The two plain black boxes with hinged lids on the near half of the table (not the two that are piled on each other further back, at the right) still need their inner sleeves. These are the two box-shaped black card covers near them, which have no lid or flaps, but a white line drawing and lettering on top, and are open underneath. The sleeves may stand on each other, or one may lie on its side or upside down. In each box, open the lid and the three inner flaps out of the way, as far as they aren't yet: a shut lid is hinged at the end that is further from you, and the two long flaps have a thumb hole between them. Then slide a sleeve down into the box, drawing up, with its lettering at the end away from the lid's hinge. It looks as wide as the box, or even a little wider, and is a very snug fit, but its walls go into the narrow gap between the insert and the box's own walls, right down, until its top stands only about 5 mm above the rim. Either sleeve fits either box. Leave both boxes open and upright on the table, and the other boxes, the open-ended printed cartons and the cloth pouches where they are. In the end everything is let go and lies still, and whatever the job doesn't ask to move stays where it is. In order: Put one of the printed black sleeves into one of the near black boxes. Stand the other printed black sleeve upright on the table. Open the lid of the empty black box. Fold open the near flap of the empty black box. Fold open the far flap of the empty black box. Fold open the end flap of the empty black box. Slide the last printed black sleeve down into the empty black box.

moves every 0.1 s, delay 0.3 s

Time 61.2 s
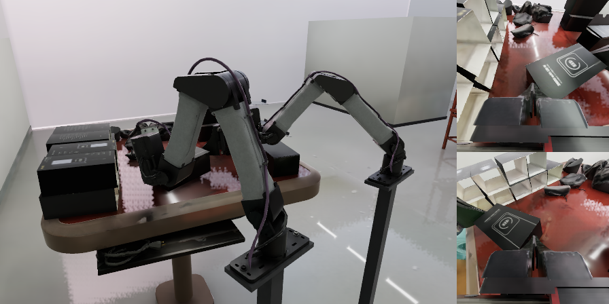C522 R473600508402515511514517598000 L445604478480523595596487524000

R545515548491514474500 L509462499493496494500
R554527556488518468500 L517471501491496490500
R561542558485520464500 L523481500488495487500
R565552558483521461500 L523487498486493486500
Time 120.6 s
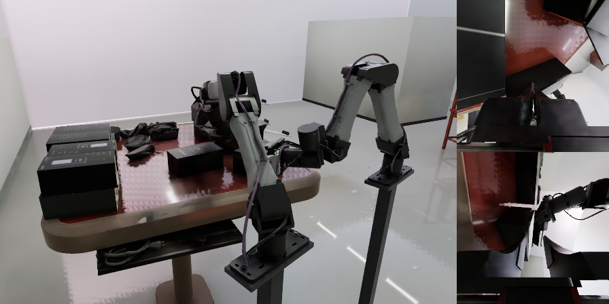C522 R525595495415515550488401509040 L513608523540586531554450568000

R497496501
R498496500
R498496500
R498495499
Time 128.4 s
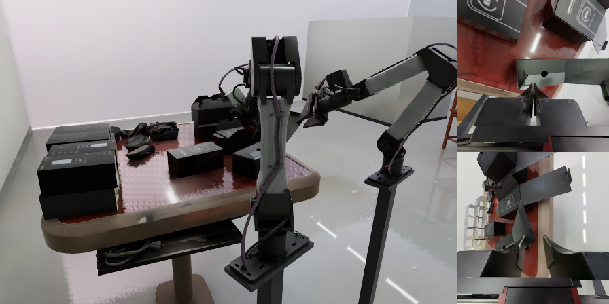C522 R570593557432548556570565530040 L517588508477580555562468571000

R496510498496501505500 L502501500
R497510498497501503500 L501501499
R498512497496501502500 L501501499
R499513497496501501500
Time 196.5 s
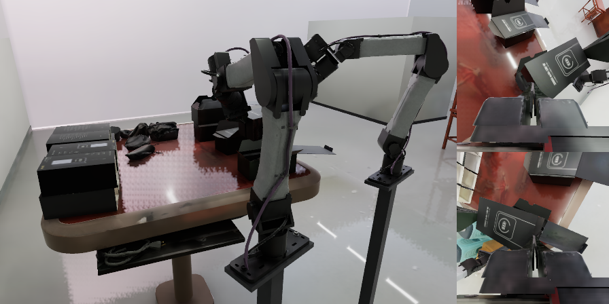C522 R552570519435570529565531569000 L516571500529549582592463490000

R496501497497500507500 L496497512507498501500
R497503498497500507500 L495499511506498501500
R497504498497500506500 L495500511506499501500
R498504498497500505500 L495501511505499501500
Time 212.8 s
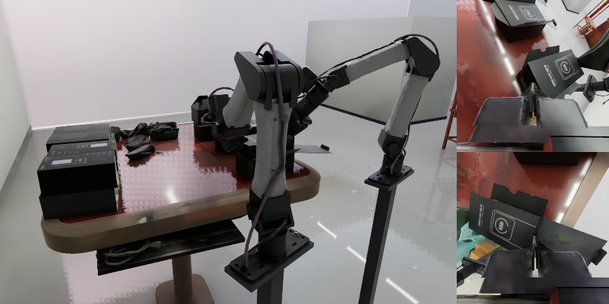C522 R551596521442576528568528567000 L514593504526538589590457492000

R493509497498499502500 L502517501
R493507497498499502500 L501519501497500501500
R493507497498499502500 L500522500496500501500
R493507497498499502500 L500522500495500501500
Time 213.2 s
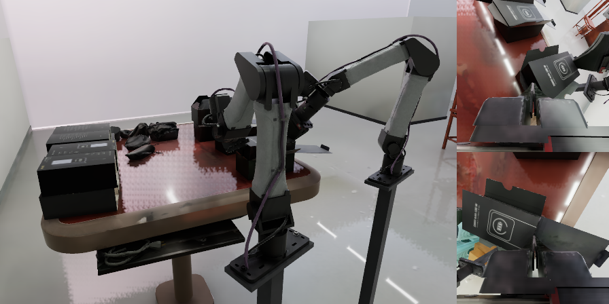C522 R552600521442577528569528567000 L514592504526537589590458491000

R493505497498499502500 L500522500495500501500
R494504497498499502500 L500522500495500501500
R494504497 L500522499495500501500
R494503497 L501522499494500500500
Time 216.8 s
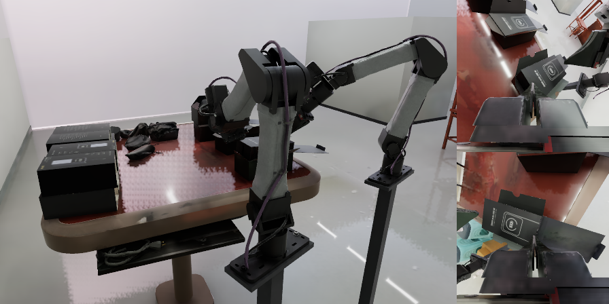C522 R551590521434571526564535568000 L515583503531534589589456485000

R509510502500502494500 L494504501499497501500
R506507503501502496500 L496504501
R503505504 L498503500
R501504503 L500502500
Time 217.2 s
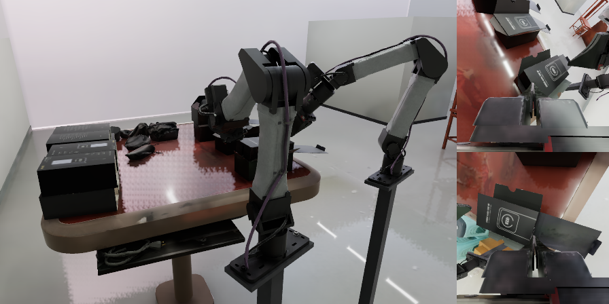C522 R554592521439575525566531568000 L513584503528535589590458488000

R500503502
R500503501
R500503500
R499503500
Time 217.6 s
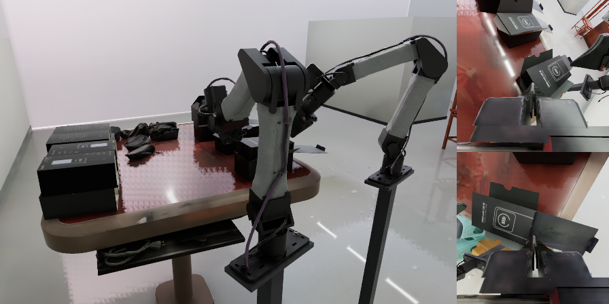C522 R555593522440575527567529568000 L512585503527536589590458490000

R499503500
R499502499
hold
hold
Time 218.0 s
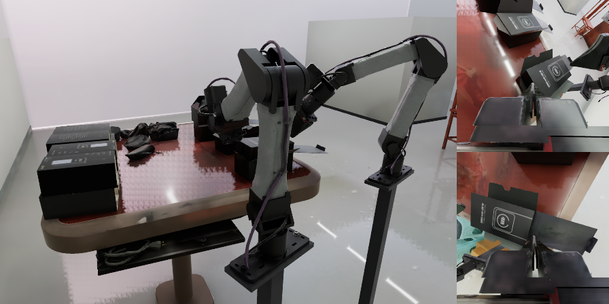C522 R555593522441576527568529568000 L512585503527536589590458490000

hold
R498496499500500499500 L502500500496500500500
R496492498500500498500 L503501499492499501500
R491489497 L503501499489499502500
R487487496 L503501499488499503500
R485489494500500501500 L505506498486500503500
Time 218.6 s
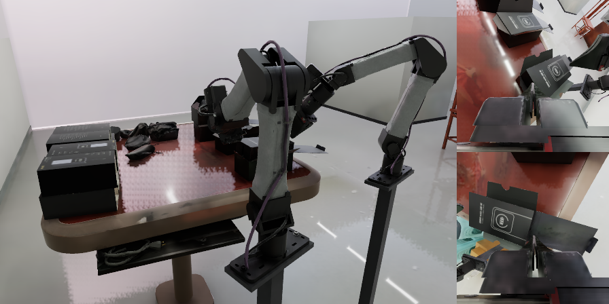C522 R555594522442577527568528568000 L511585503526538589590458491000

R484492493499500502500 L505510496484500503500
R485494493 L504511496483500503500
R484494493498501502500 L505511494483500503500
R488493494499501503500 L505509494483500504500
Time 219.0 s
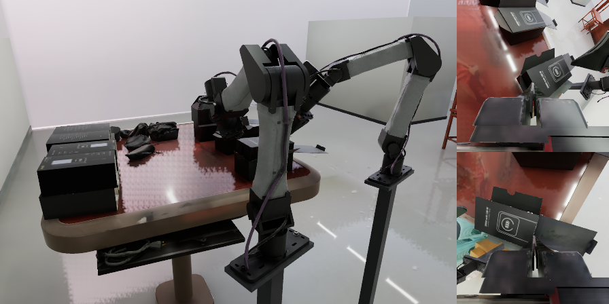C522 R551591522442576528568527569000 L512584504525547585591460496000

R491493495499501503500 L506508493483500504500
R494493497499501503500 L506508493482501504500
R494493497499501503500 L507510492481500504500
R494493497499501503500 L508511492481500505500
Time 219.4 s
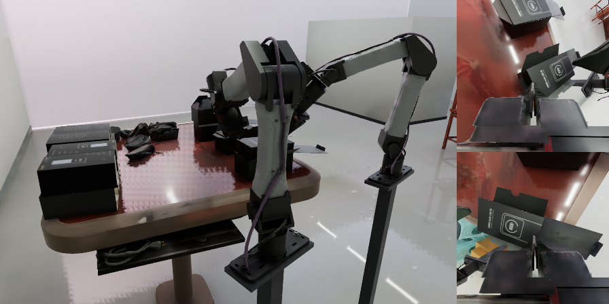C522 R549592521442577527568527569000 L512585504523558578593462501000

R494493497499501503500 L509513492480500505500
R495493498 L508514493483501504500
R496494499 L506515494485501504500
R497497499 L505519493489501503500
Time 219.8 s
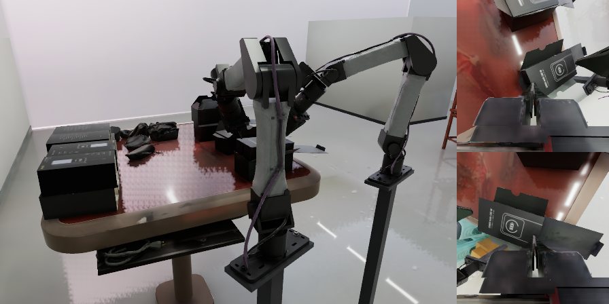C522 R548591520442577527568528568000 L514586505521570569594466506000

R498498499 L505519495493501502500
L504516496496501501500
L504518496497501501500
L504521496497501501500
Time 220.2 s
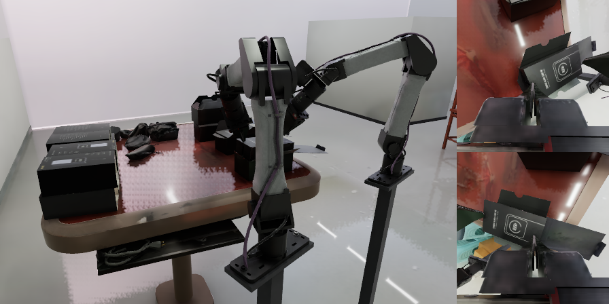C522 R547590520441576527568529567000 L515590505519576562595469508000

L504522496497501500500
L504519497
L503514499
L503513499
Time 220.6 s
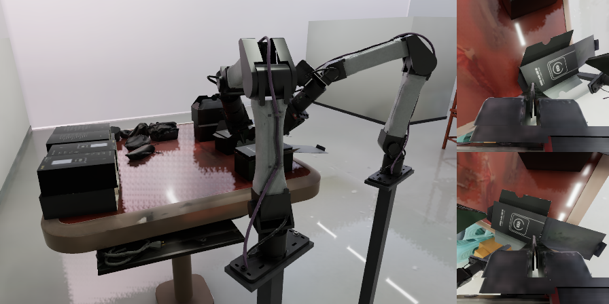C522 R547590520441576527568529567000 L515593504519577561595469509000

L502514499
L502513498
L502511498
L502509498
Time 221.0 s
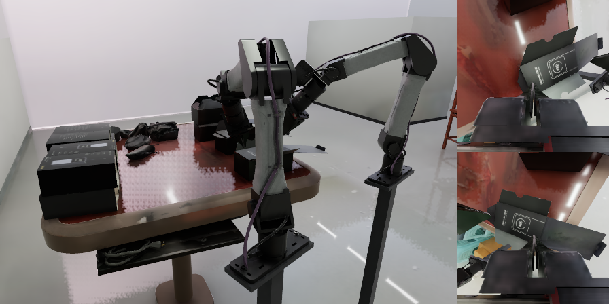C522 R547590520440576527568529567000 L515594504519577561595469509000

L502509499
L503509498
L502509498
L502508498
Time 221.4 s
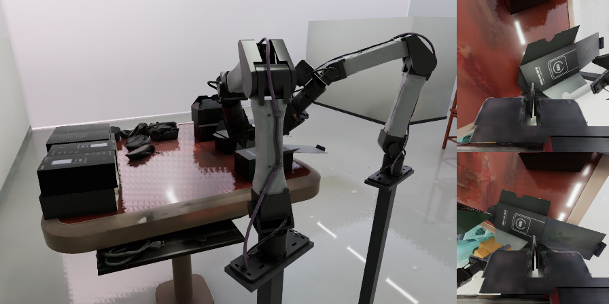C522 R547590520440576527568529567000 L515595504519577561595469509000

L502505499
L502502500
hold
hold
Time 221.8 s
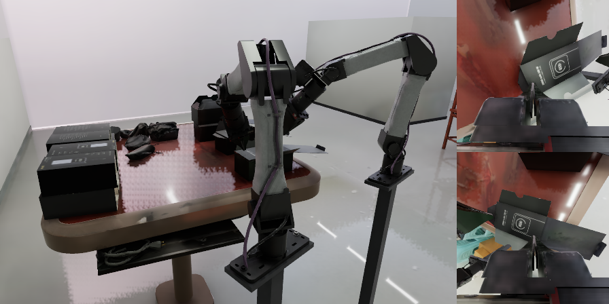C522 R547590520440576527568529567000 L515597503519578560595470509000

hold
hold
hold
R509487496500500499540 L502484496500500500540
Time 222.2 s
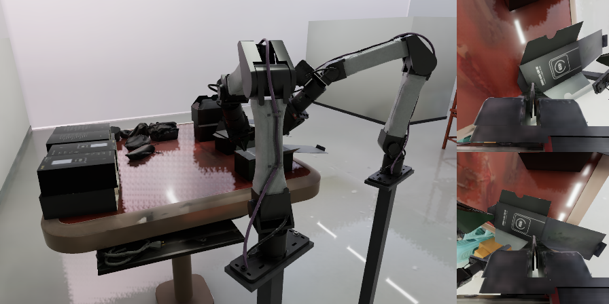C522 R547590520440576527568529567000 L516597503520578560595470508000

R519474491500500498540 L505467492499500500540
R528465486500500497540 L506455488499499500540
R538461483500501497522 L507443486500499501522
R542463484500501497517 L508439477501499501517
R544469485499502495506 L511441468501498500506
R541472485498502495500 L512447462
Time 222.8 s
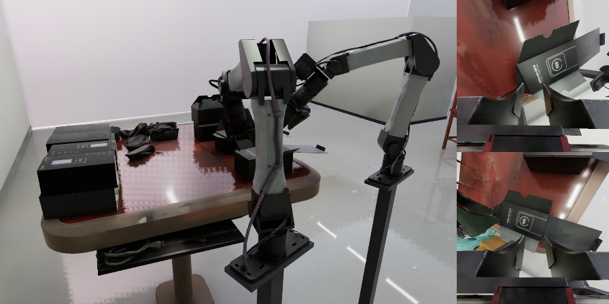C522 R549580516439574527566530569055 L517592503520579559595470508054

R537472484498502496500 L513452460498498499500
R530482489498502497500 L510459467498497499500
R525492495499502496500 L508467474498497499500
R520501500499502495500 L505474480499497499500
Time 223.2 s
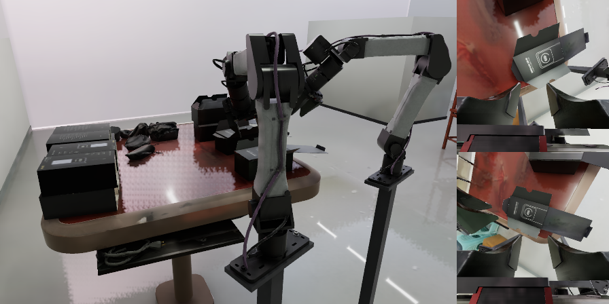C522 R557568511438574526566531569061 L521578496520578560596471506060

R516503500499502496500 L504476483499497499500
R513501500500501497500 L503475485501497499500
R512501500 L503473486502497499500
R511500500 L503472486503497499500
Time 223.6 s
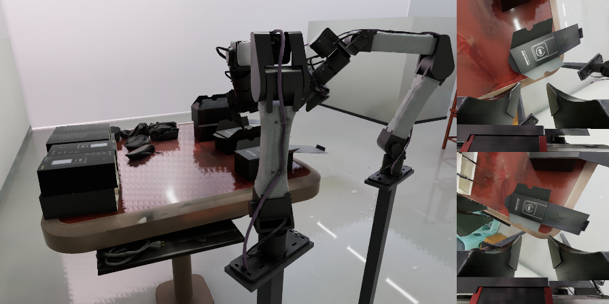C522 R560566510439574526566531568061 L523574491520579558595471507060

R508499500 L503472487503497499500
R505500500 L503475489502498499500
R502501500 L502477490502498499500
R500502500 L502480491502498499500
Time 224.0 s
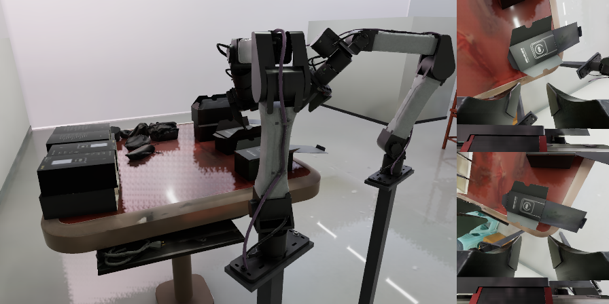C522 R563566510440575527567529568061 L524572490520579558595471507060

R499502500 L502481491502498499500
R499502500 L502481491502498499500
R499502500 L502481491502498499500
R499502500 L501483493502498499500
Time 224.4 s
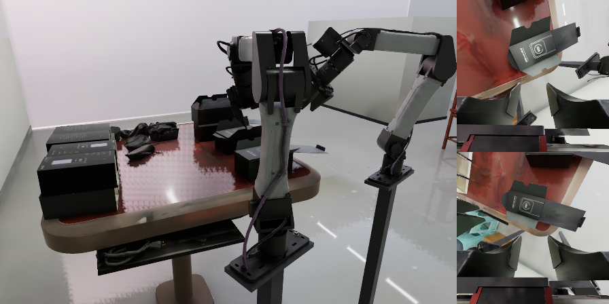C522 R563566510440575527568529568061 L524571489520579558595471507060

R499502500 L501488495
R499502500 L500497498
R499502500 L500502499
R499502500 L499503500
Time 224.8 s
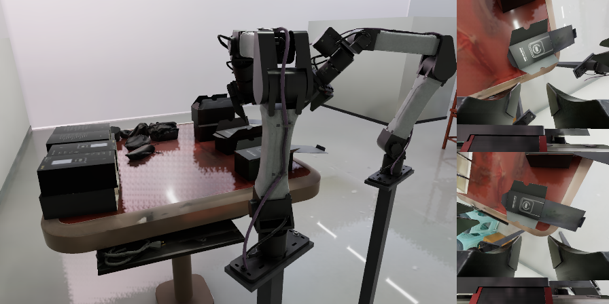C522 R563566510440575527568529568061 L524565488520577561595470507060

R499502500 L499502501
R499502500 L499502502
L499502502
L499502502
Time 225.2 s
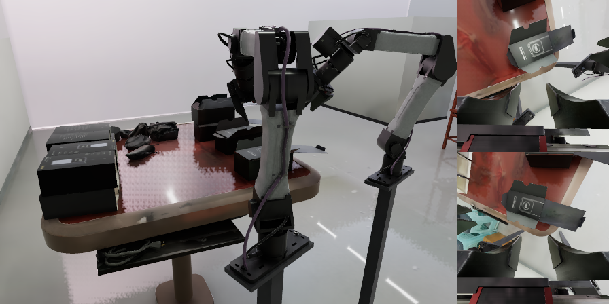C522 R563566510440576527568529568061 L524565487520577560595469508060

L499502502
L499502502
L499502502
L499502502
L499502502
L499502502
L499502502
L499501501
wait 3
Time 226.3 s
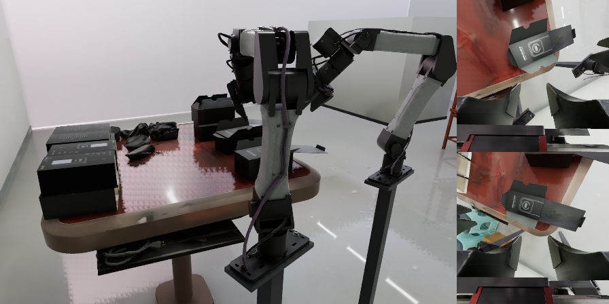C522 R563566510440576527568529568061 L524566487520578560595469508060

hold
hold
hold
hold
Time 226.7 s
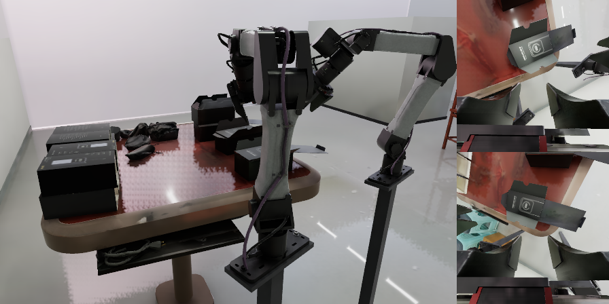C522 R563566510440576527568529568061 L524566487520578560595469508060

done
